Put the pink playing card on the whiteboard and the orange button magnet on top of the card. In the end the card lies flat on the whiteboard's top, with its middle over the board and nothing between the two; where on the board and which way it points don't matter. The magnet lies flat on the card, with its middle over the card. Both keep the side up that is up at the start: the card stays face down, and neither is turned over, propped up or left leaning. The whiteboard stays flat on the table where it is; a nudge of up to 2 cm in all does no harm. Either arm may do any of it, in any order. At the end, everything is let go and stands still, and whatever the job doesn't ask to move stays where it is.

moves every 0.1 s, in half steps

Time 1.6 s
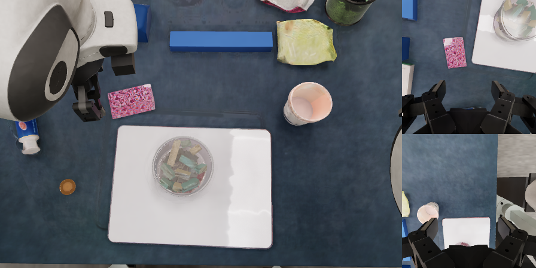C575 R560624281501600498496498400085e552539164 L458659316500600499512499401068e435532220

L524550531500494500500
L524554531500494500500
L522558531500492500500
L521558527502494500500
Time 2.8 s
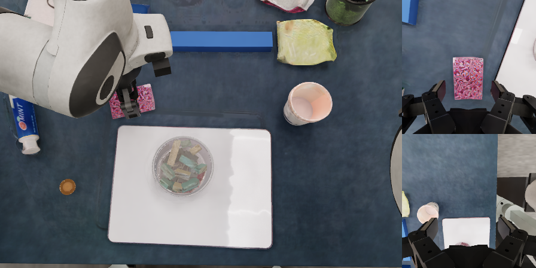C575 R560624281501600498496498400085e552539164 L466687326500600500523500403068e439542249

L502516504
L502510502500498500500
L500512504
L500514502
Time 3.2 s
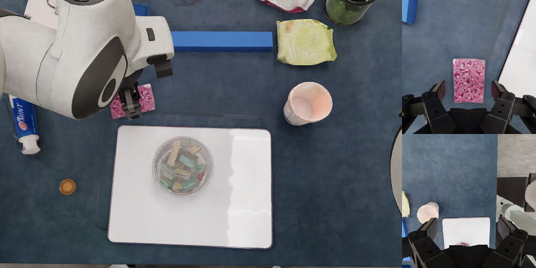C575 R560624281501600498496498400085e552539164 L467689327500600500524500403068e439543251

L500518502
L500512502
L500506502
hold
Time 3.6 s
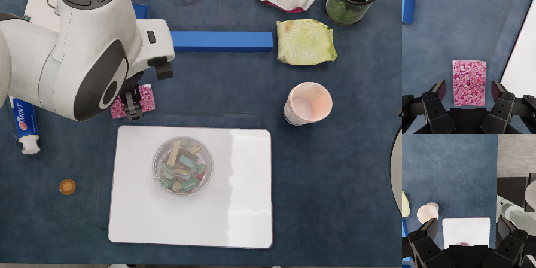C575 R560624281501600498496498400085e552539164 L467691327500600500524500403068e440545253

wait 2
L500506500
L500512500
L500516500
L500516502
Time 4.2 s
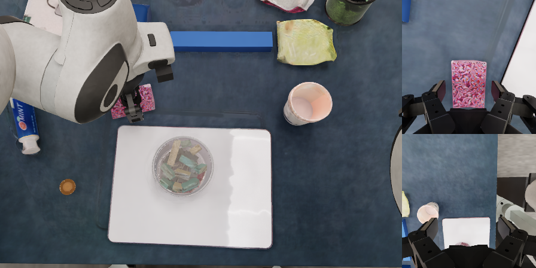C575 R560624281501600498496498400085e552539164 L467693327500600500524500403068e440545254

L500514502
L500512502
L500514502
L500516502
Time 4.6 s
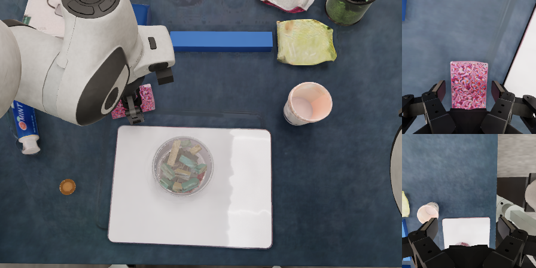C575 R560624281501600498496498400085e552539164 L466695327500600500524500403068e440547256

L502514502
L502514502
L500514502
L500500500
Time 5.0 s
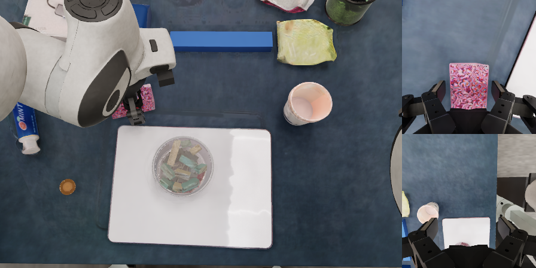C575 R560624281501600498496498400085e552539164 L467697327500600500524500403068e441548257

hold
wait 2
L500498500500500500478
L500496500500500500478
L500492500500500500482
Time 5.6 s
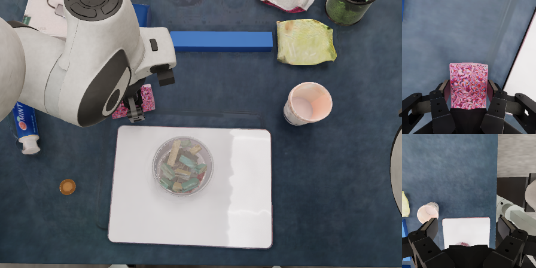C575 R560624281501600498496498400085e552539164 L467696327500600500524500403052e441547256

L498490500500500500492
L498480496
L498470492
L495460480
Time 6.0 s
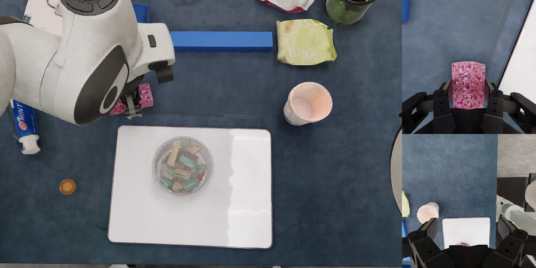C575 R560624281501600498496498400085e552539164 L466691326500600501524501403046e440544252

L495438474
L495454478
L500486492
L502510502
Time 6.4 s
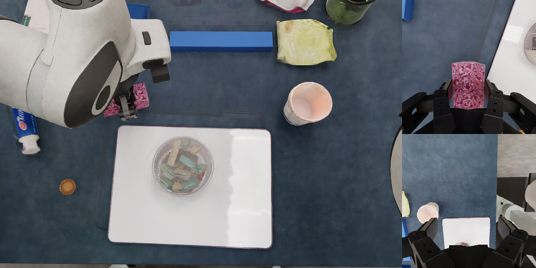C575 R560624281501600498496498400085e552539164 L466684323499600500524500403046e439540245

L502506504
hold
hold
hold
